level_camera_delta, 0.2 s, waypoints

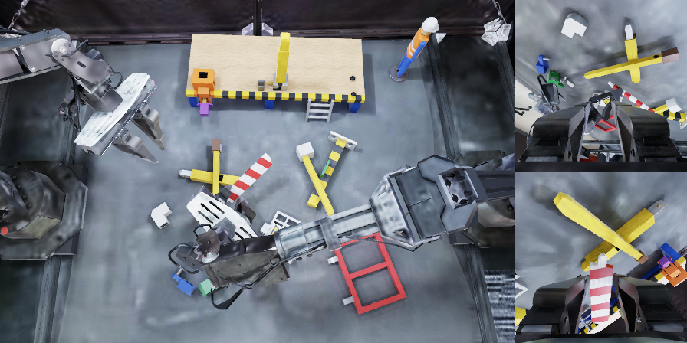R -45 724 188, 4 72 69, -70 -48 54, 25. L -171 602 233, 37 86 -34, 43 16 89, 21. Camera 787, 0 95 31, 100 0 0

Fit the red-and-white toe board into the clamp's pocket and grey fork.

R479471517520489500475 L517503503487480500501
